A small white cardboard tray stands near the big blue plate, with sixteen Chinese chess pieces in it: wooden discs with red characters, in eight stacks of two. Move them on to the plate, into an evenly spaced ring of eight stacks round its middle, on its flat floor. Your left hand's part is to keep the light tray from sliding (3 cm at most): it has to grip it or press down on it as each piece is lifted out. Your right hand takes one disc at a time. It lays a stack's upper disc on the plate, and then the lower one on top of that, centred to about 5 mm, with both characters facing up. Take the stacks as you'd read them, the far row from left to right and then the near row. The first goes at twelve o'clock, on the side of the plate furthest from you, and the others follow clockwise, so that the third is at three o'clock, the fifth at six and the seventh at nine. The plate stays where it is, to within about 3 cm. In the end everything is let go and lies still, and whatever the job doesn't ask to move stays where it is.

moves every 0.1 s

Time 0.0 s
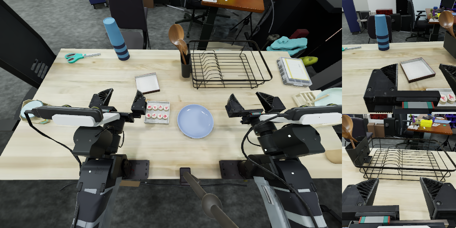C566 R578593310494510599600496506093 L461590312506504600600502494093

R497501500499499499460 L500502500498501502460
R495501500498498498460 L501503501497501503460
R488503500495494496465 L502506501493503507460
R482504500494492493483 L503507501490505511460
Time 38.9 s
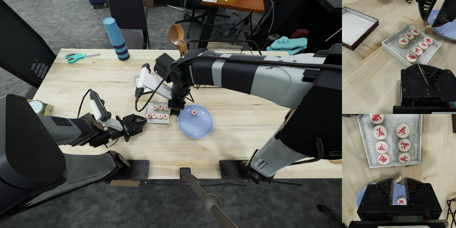C566 R508623307489599505511496599024 L477627295577537551559486421000

R501479504503521504493 L499505497
R505489504501535502493 L499505498
R508498504498548501500 L499505497
R510504504497557501500 L499505497
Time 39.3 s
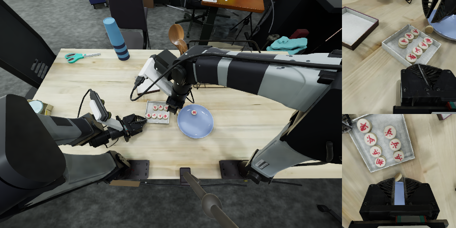C566 R509620308489599508542498591018 L477627295577537551559486421000

R510508503496553501500 L499505497
R510511502496547500500 L499505498
R510512501497532499500 L499505497
R510514500498520498500 L499505497
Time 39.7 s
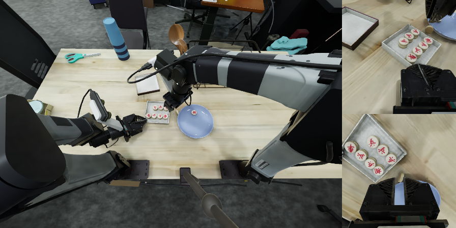C566 R508620309489599509574502567018 L477627295577537551559486421000

R510514499499511497500 L499505497
R511513497499506496500 L499505498
R511512498499504496500 L499505497
R510511498499503496500 L499505497
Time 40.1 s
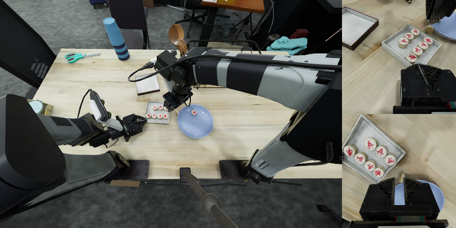C566 R509621309489599509578503563018 L477627295577537551559486421000

R510510498500503496500 L499505497
R509510498500502496500 L499505497
R508508499500502496500 L499505497
R505504501 L499505498
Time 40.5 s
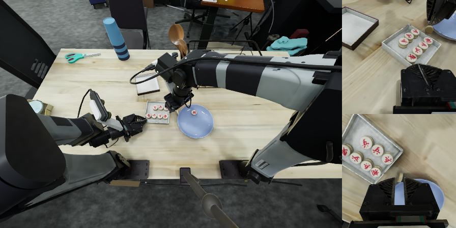C566 R510623308491599509579501562018 L477627295577537551559486421000

R503503500 L499505497
R502503499 L499505497
R501503499 L499505497
R500502499 L499505498
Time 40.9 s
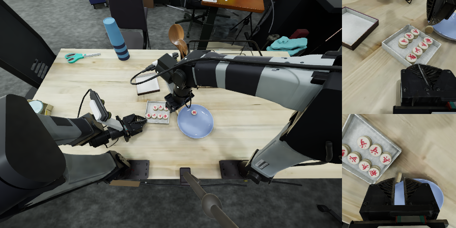C566 R511623309493599510579500561018 L477627295577537551559486421000

L499505497
L499505497
L499505497
L499505497
R501504498498500499500 L499505498
R502508497497500498500 L499505497
R501512497497500498500 L499505497
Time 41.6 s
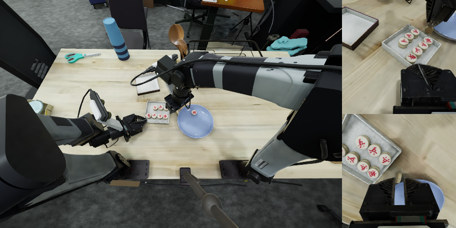C566 R511625308494599508579499561018 L477627295577537551559486421000

R500513498497500498500 L499505497
R500510499 L499505498
R498507500 L499505497
R498503500 L499505497
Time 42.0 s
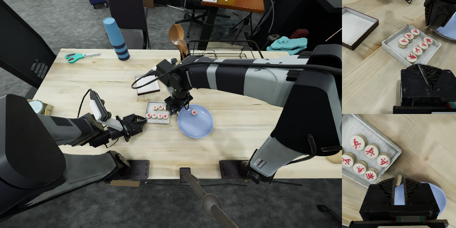C566 R512629308497600506579499561018 L477627295577537551559486421000

R498501500 L499505497
L499505497
R498500500 L499505497
R498499500 L499505497
R498499500 L499505497
L499505497
L499505497
L499505497
L499505498
L499505497
L499505497
L499505497
R498500500500508500500 L499505497
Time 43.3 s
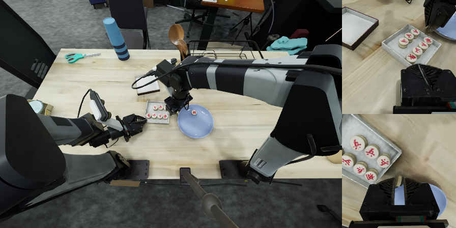C566 R512629308496600506580499560018 L477627295577537551559486421000

R498500500500517500500 L499505497
R498499501500516500495 L499505497
R498498501500511500495 L499505497
R498497501501505500500 L499505497
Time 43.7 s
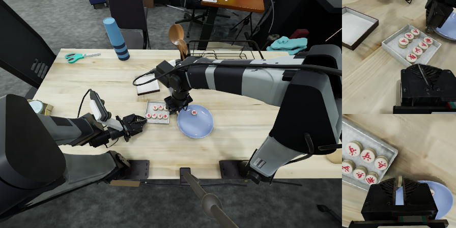C566 R512630308497600506587500549013 L477627295577537551559486421000

R498496502 L499505497
R498496501 L499505497
R498496501 L499505497
R498496501501500500493 L499505497
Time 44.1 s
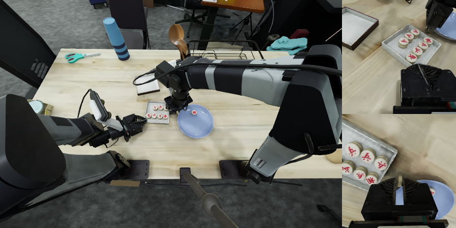C566 R512630307497600505588500548011 L477627295577537551559486421000

R498496502502500500493 L499505497
R498497503 L499505498
R499498503 L499505497
R500498503 L499505497
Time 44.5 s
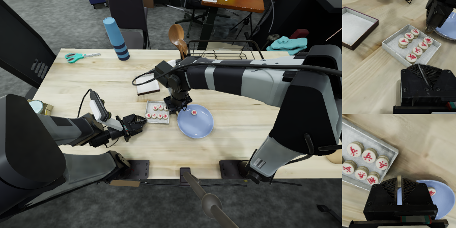C566 R511629307497600506588500548008 L477627295577537551559486421000

R500498502 L499505497
R500499502 L499505497
L499505497
L499505497
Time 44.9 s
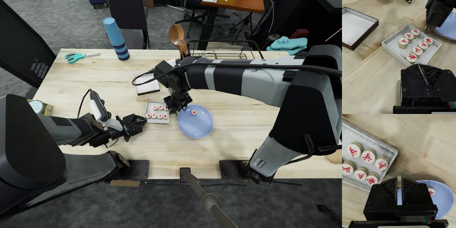C566 R512629308498600507588499548008 L477627295577537551559486421000

L499505497
L499505497
L499505497
L499505497
R498497502 L499505497
R496495504 L499505497
R495487505501500502500 L499505497
R497483503502500503500 L499505497
